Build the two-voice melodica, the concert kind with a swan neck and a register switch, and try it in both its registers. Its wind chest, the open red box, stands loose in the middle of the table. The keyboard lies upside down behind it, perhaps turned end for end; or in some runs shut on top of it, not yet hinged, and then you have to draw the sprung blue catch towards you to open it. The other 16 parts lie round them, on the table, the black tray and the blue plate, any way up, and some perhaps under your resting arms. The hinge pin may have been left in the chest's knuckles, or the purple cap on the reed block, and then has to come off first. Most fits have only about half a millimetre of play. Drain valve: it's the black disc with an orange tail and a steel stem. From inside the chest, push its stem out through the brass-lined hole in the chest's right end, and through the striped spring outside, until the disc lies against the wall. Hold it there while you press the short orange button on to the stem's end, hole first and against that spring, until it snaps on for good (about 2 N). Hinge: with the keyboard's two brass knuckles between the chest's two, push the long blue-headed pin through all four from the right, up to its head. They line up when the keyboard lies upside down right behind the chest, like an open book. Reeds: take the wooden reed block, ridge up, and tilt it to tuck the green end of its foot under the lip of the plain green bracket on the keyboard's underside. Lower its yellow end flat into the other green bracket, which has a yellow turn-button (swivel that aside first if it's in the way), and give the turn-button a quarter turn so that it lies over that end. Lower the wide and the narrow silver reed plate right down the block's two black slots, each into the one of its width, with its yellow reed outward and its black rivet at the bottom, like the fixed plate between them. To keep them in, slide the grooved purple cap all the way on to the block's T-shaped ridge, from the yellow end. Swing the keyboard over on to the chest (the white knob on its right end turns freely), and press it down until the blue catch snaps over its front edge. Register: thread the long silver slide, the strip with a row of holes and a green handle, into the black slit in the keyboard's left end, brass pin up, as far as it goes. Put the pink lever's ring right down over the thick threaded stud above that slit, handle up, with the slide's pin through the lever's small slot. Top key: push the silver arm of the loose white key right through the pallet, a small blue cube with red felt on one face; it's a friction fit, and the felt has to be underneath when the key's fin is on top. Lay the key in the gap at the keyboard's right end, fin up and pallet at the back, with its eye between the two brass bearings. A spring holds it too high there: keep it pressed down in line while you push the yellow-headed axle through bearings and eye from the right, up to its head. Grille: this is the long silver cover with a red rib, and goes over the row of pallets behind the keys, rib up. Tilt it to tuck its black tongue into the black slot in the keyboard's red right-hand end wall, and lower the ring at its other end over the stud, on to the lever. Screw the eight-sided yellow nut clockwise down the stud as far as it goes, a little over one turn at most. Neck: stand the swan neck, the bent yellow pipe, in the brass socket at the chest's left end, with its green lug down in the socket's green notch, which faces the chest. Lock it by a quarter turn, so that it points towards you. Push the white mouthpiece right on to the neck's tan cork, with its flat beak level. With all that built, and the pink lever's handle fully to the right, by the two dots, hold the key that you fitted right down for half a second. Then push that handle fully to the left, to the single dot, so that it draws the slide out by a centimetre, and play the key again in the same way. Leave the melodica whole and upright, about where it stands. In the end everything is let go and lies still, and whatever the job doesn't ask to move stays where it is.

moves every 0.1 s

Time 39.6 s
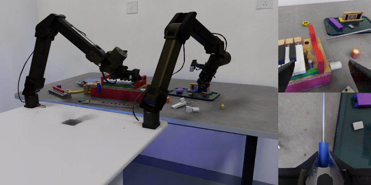C515 R572579548475588540539472587015 L494562545557544569578498437085

R492499501501500504490
R492499500501500504490
R493498501501500504490
R494497502501500504490
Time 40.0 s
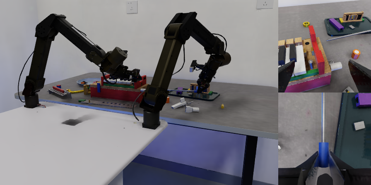C515 R572579548475588540540472587015 L494561545557543570578498438085

R493497502501500504490
R492498501501500504490
R492499500501500504490
R492498501501500504490
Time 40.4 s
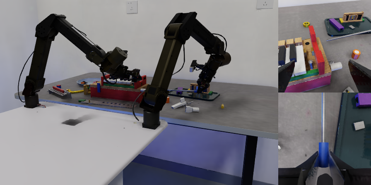C515 R572579548474588540540472588015 L494561545557543570578498438085

R493497502501500504490
R493497502501500504490
R493498501501500504490
R492498500501500504490
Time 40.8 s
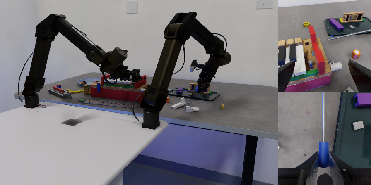C515 R572579548475588540540472587015 L494561545557543570578498438085

R492498501501500504490
R493498501501500504490
R493497501501500504490
R493497501501500504490
R493498501501500504490
R493498501501500504490
R493498501501500504490
R493498501501500504490
R493498501501500504490
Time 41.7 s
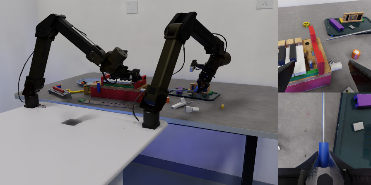C515 R571579548474588540540472587015 L494561545557543570578498438085

R494498500500500503490
R496499500
R497500500
hold
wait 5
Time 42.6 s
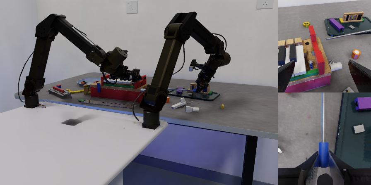C515 R570578548472587540540473587015 L494561545557543570578498438085

hold
L498494507499504506500
L497487514499507513500
L497485517498510516500
L496490517498512518500
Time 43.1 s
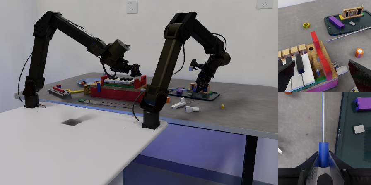C515 R570578548472587540540473587015 L493556550556551565572508431085

L495497515498513519500
L494497515497513518500
L494498515497514518500
L495499516496514517500
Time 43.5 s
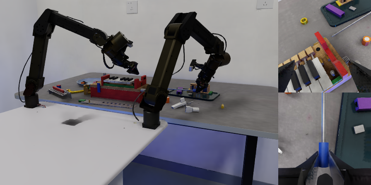C515 R570578548472587540540473587015 L492555557552565555558520421085

L495500516495515516500
L495501516494515515500
L494503515494517514500
L494504515493517513500
